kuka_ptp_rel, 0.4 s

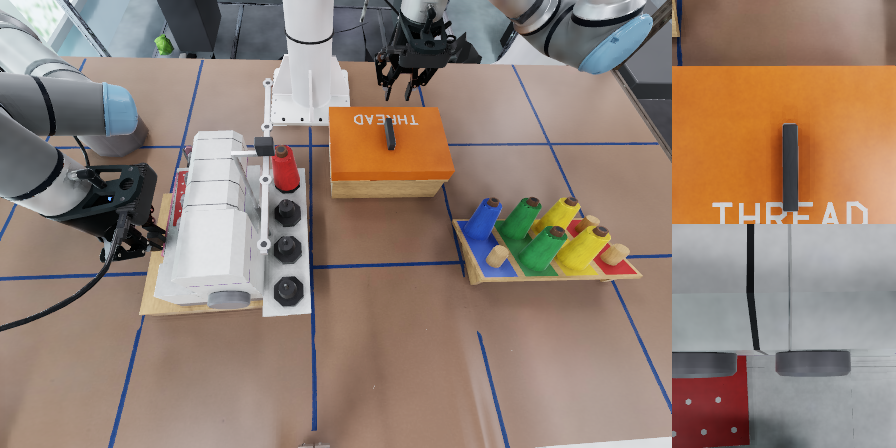R joints 58 -58 96 -91 132 -45, 592 -292 209, 0 14 -99, 100 2 0, 30. L joints -24 -114 -138 -62 -107 -73, 263 204 246, 0 0 -100, -1 -100 0, 45. Camera 801 6 705, -41 7 -91, 6 100 5

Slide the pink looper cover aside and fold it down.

R: PTP_REL {A1 0.75, A2 -0.37, A3 -0.90, A4 1.79, A5 1.03, A6 0.05}
R: GRIP(30.1)
L: GRIP(45.2)
